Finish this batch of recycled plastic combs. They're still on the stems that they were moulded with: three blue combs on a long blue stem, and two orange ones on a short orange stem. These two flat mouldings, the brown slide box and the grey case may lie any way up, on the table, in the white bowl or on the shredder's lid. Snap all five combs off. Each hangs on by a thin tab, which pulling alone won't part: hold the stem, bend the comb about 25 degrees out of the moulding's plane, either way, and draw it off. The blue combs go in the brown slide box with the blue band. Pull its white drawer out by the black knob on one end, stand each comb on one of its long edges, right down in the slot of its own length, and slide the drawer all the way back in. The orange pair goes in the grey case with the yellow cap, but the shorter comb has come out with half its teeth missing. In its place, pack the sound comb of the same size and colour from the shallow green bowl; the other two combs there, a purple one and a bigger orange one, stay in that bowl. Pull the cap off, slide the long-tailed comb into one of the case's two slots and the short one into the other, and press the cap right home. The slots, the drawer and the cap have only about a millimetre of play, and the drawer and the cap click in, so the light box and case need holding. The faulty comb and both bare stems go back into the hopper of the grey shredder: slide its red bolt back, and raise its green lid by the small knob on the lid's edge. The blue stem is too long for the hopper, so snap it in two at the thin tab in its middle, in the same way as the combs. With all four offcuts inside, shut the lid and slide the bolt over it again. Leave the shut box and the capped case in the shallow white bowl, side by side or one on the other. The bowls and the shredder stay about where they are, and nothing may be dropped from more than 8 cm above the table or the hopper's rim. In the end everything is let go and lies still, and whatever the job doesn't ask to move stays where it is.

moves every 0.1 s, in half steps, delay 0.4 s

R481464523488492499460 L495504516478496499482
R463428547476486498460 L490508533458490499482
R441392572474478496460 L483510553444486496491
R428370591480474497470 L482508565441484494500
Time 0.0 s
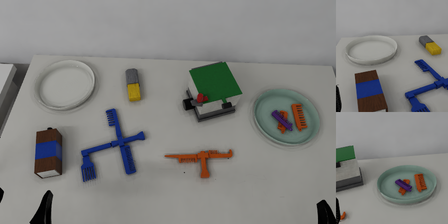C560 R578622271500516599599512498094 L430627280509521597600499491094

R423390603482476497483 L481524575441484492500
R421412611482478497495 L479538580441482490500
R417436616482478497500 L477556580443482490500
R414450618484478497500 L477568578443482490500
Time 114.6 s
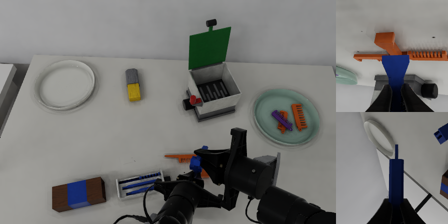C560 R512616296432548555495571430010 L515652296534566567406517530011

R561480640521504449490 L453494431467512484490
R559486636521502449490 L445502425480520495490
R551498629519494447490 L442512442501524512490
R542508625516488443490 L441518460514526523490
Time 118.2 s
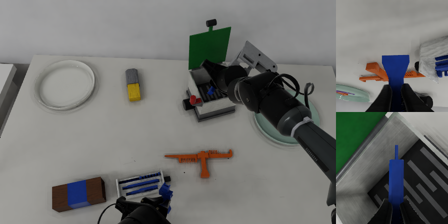C560 R530645355483584551580542458010 L497650280542573554413515547011

R500502500498500500520
R500500500500500500514
hold
hold
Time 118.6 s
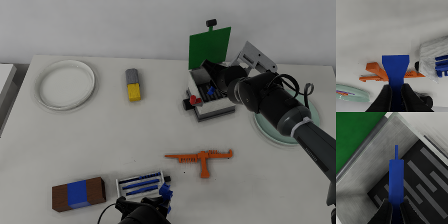C560 R530645355483584551580542458013 L497650280542573554413515547011

hold
hold
R508468501500504502500 L518474527499486486490
R514438503500506504500 L537448552496472472490
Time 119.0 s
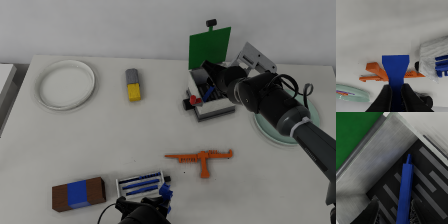C560 R530646355483584551580542458029 L497650280542573554413515547011

R547412507503518510500 L549426575493458460490
R575396513503530518500 L550418585491452456490
R605418515498540524500 L546420585489452457490
R619446516492542525500 L541422581489454455490
R627492516484544525500 L542420583489454453490
R627524516480542525500 L542416587489454451490
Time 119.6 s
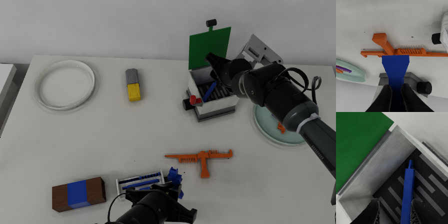C560 R533638356483584552577544454029 L504642288544567559411529534011

R609544515479536523500 L540416586489456449490
R591556514479530521500 L538418584489458449490
R563548510485520517500 L540420584488460447490
R543536507489514513500 L540420586488460445490
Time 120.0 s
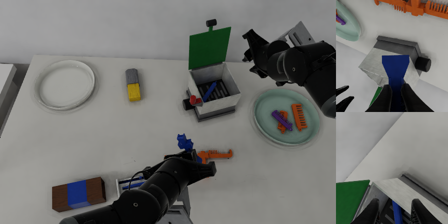C560 R553629360486584553558550436029 L512630303541561568414551507011

R520520503493508509500 L540424586488462445490
R508510501494504506500 L540428584490464445490
R500504498 L541434579490466445490
R498502496 L541438579492466444490
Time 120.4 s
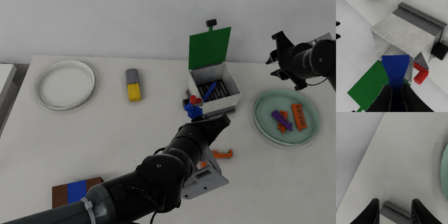C560 R568637362486587548542549423029 L519621317537556574431570482011

R498502496 L541446581492466442490
R500502496 L544450585492464438490
L540460584494466438490
L535466578494468440490
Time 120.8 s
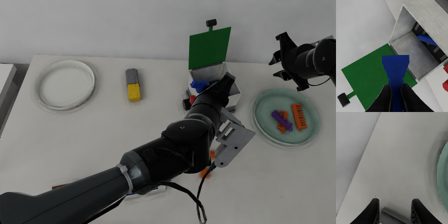C560 R570639363486587547539548422029 L525617332530555578457581460011

L529470570498470444490
L526468564501474448490
L519454549505482456490
L516440535510490463490
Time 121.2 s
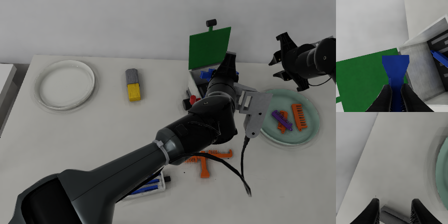C560 R570639362485588546538548421029 L532622346524555580489583446011

L511420521512498471490
L509404513517502477490
L509396509517504481490
L509396509519506481490
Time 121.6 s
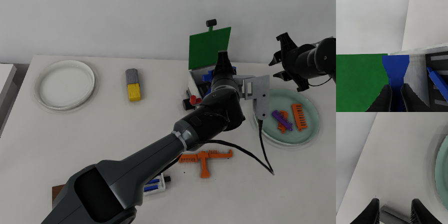C560 R570639362485588546538548421029 L535633355519557580514579440011

L509396507519506483490
L509398507519508483490
L506420506515508487490
L504456504509506491490
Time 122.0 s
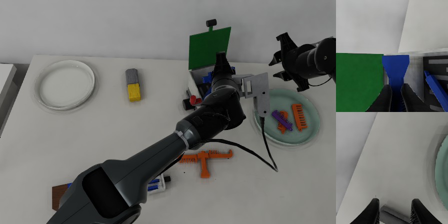C560 R570639362485588546538548421029 L535634357518558580519577439011

L502500502504504498490
L500528502498502502490
L500534500498502504490
L500536500498502504490
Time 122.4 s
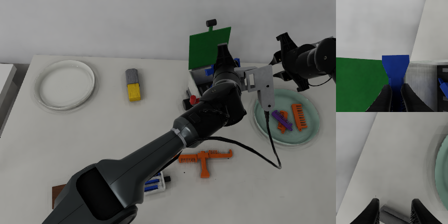C560 R570639362485588546538548421029 L536626357523553582522579443011

L500540500496502504490
L498542500496502504490
L498542500496502504490
L500542500496502504490
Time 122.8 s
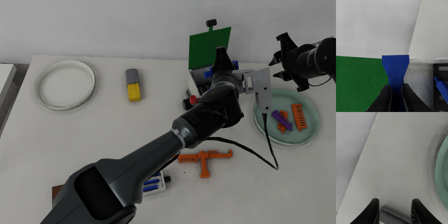C560 R570639362485588546538548421029 L535630357522554581521578442011

L500526502
L500512502
hold
hold
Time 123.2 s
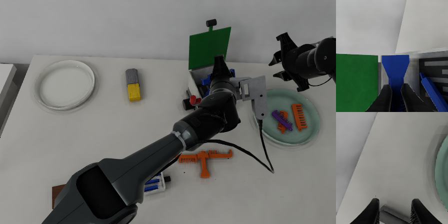C560 R570639362485588546538548421029 L535638356521557579519577439011

hold
L500498500502502500519
L500498500502502500519
L500494500502502500513
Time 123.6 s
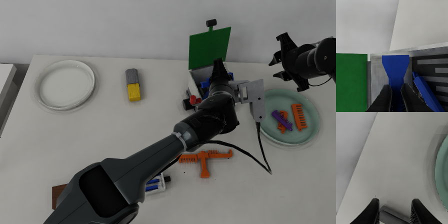C560 R570639362485588546538548421029 L535640356520559579518577438011

L500490500
L500490500
L500494500
R490490495503480492515 L492464499498500498500
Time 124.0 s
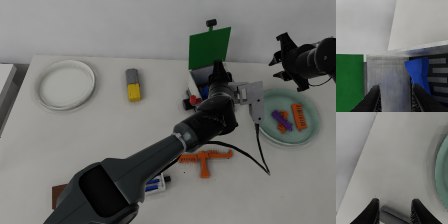C560 R570639362485588546538548421029 L535641356521558578517577438029

R481478489507460484515 L486430497498502496500
R469470482511444477507 L461400493493504492540
R462464476513440477500 L443382488489506487540
R456464473513440479500 L420400479481506487531
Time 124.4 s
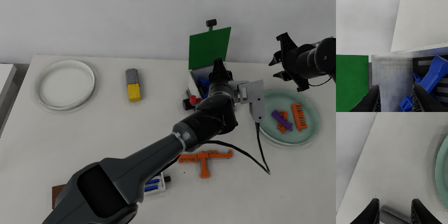C560 R570639362485588545539548421033 L535640357521558579517577439029

R450468471511442481500 L408430472475508490512
R442470468511440481500 L395472457468508494500
R433472462513438483500 L388498445464508498500
R423474459513436485500 L389528435460508499500
